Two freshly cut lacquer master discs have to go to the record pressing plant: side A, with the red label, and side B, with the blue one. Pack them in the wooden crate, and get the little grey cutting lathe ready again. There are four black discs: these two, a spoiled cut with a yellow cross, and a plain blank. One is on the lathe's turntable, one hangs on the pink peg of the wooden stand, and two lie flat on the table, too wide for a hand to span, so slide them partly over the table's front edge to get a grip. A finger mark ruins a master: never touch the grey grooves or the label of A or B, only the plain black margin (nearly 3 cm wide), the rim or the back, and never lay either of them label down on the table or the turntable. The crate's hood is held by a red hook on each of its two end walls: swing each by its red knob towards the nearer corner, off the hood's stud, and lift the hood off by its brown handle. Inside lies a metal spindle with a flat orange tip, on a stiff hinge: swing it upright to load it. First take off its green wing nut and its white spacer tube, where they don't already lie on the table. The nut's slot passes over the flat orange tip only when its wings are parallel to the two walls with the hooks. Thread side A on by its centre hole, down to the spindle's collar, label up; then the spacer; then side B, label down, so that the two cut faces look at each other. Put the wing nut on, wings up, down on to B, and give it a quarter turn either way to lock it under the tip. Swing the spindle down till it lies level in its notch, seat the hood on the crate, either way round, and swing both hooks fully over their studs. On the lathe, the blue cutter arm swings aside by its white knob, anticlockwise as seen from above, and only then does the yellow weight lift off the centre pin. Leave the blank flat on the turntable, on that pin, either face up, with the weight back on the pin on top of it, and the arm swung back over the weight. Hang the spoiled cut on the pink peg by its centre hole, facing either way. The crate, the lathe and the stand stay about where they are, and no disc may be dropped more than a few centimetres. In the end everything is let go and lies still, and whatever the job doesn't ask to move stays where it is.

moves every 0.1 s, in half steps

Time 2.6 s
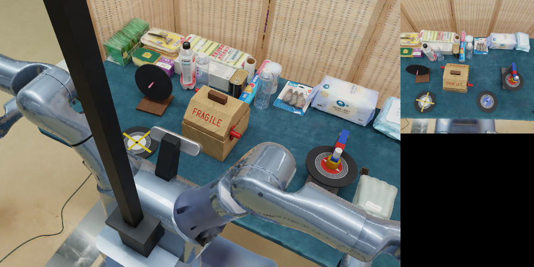C549 R602690361486577562540447575105e583622290 L423680453566574515537451579105e372612403

R482506521498494501494 L523510506501500502494
R462512540496488500494 L545520513503500505494
R431520572492480502487 L583532520504500507487
R412526591490474503489 L601540526503498510489
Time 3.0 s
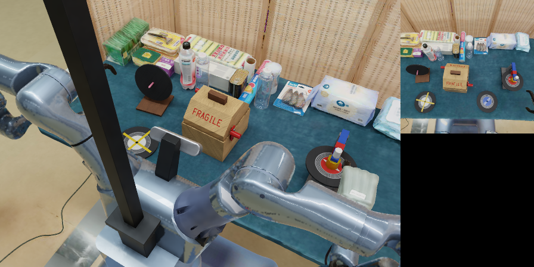C549 R593694371481581556531451581092e585624294 L434685457561577518540450577092e374617406

R401526601492470506485 L615544526502500508485
R405526599491472505489 L611546528503500510489
R406526601490472503485 L613544527502498508485
R403526600491472505489 L613544527502498508489
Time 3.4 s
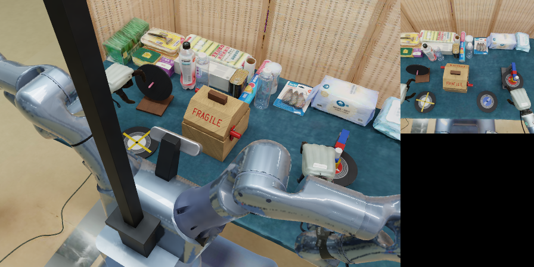C549 R574699392469584545514457589069e589628307 L457695463553582522544451576068e381632414

R403528600491470505491 L615544526502500508491
R405528599489470506495 L613546527503500510495
R407528598490472503500 L613546527503498510500
R407528598489472501500 L614546524503498510500
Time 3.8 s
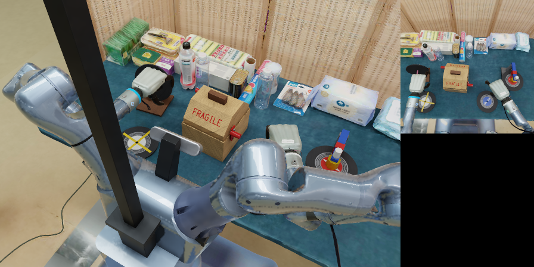C549 R557704410460586533498463593061e591633323 L476703468546585525547452574060e394647421

R423522578490478503500 L591534518502500508500
R445516558494484501500 L568526514500500504500
R474512527497492499500 L532514510
R491504509 L513504500
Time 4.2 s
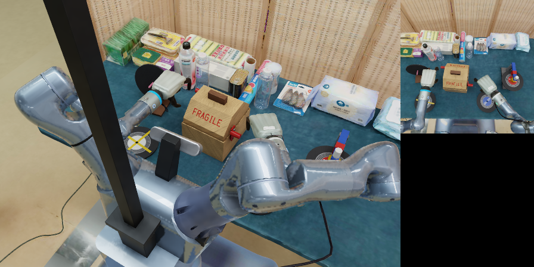C549 R545707422456587524487467594061e589635336 L491709471543587526548454574060e407655424

hold
hold
hold
R488506508 L514508497
R474514516 L527516495
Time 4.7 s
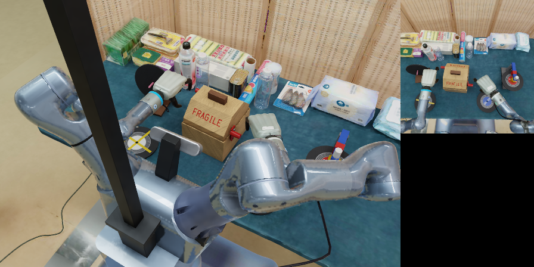C549 R544709423457587524487468594061e589637337 L492710471543587526548454574060e409656424

R468516512 L532518497
R469516505 L532518506502500499500
R474514489 L529514517
R475510474 L526510525
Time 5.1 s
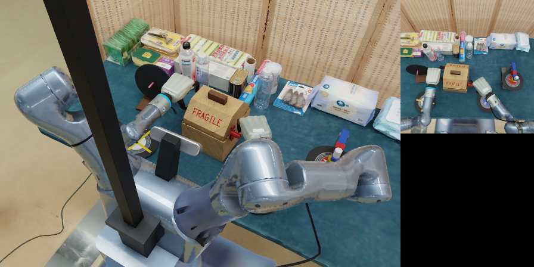C549 R538712423457587524487467594061e586642339 L498713473543586527548453574060e415659423

R477514465 L521512532
R474518464 L523518531
R480522470 L519522524
R484522477 L516524519
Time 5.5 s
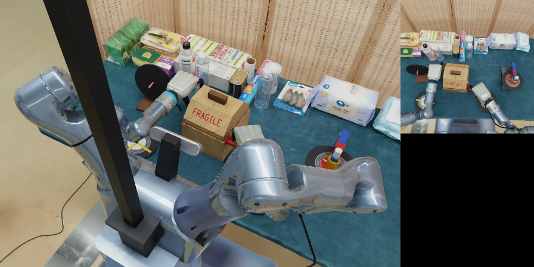C549 R534715416456587524487467594061e585646336 L502716480543586527548453574060e419659424

R494514488 L509516509
R497504495 L504504500
hold
hold
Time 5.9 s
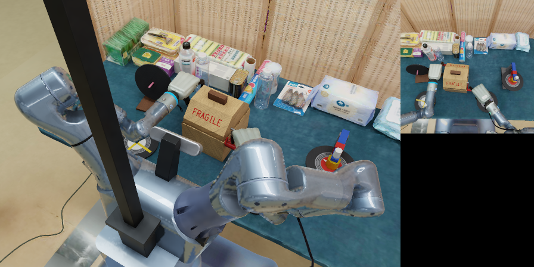C549 R533716415456587524487467594061e584647335 L502718480543586527548453574060e420660424

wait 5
R510488497 L496492497
R520476494 L491482496
R532472488 L467472506
R536474482 L449466515
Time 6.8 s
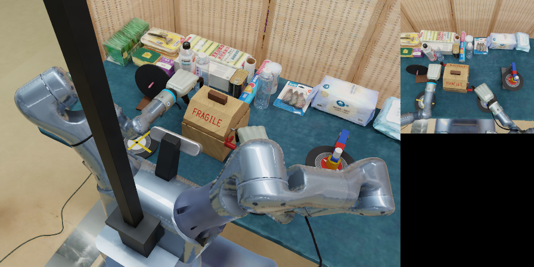C549 R537712414456586524487467594061e587643333 L500713480544586526549453574060e418657426

R523486488 L462434500501486515500
R507498496 L485404476499478528500
L516390458485484519495
L518402457477488516495
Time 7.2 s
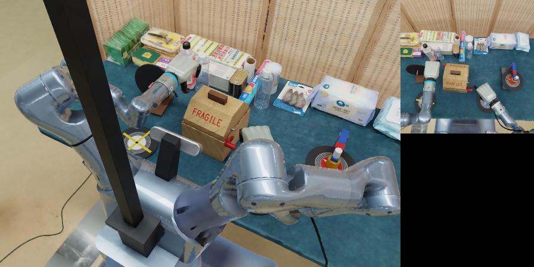C549 R539711413456587524487467594061e588641332 L499694474525593526549465580056e420649431

L539426446469496514500
L559446436462500513500
L571472432462504513500
L579492430465508511500
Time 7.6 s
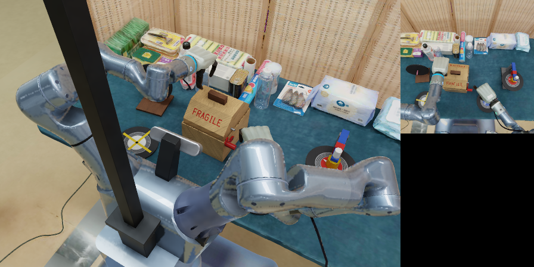C549 R539711412456587524487467594060e588641332 L512684461516599502552490585055e436640437

L556504448475506508500
L537502467484502504500
L514504488492500502500
L502502495
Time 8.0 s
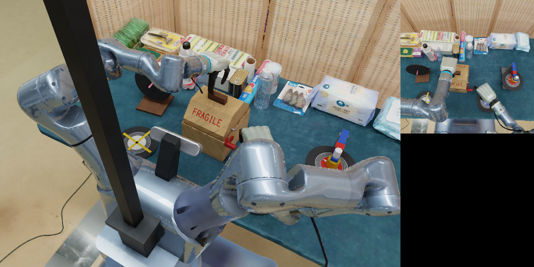C549 R539711412456587524487467594060e588641332 L519684455514599492555499584055e445638436

L496502500
L496502502
L497502504
L496502502
L496502502
hold
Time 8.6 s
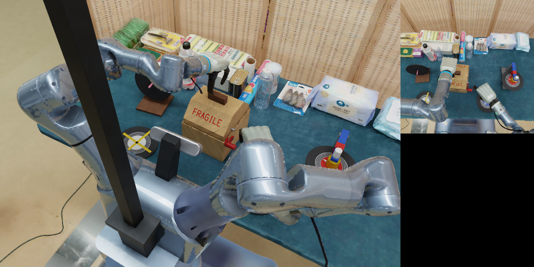C549 R539711412456587524487467594060e588641332 L518684455513599492555500584055e444638436

hold
hold
L503520501
L504540500502498499500
L505550497
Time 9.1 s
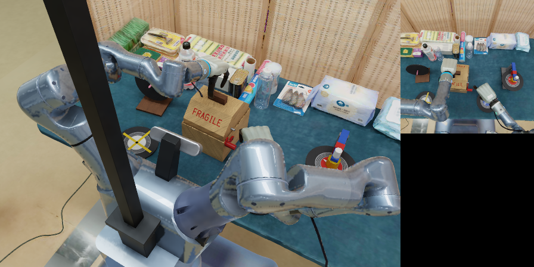C549 R539711412456587524487467594060e588641332 L519689456514599492554499584055e444640435

L507548496
L505526497502500499460
L503508496500502500460
L502500499500500500477
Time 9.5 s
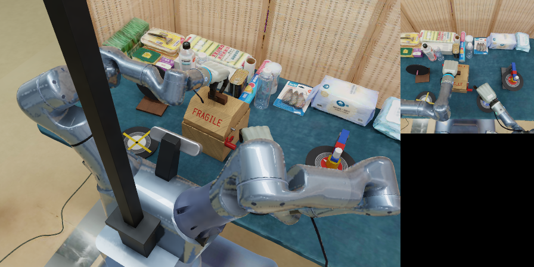C549 R539711412456587524487467594060e588641332 L519694455514599493554499584020e444643434

L500500500500500500486
L500500500500500500486
L502500499500500500486
hold
L502486499
L502474499
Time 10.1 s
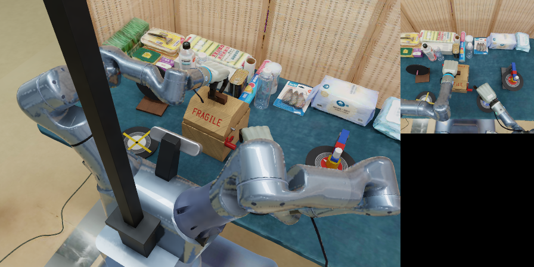C549 R539711412456587524487467594060e588641332 L519692455513599492553499585020e445642435

L503448501
L501430502
L502420504
L501420502
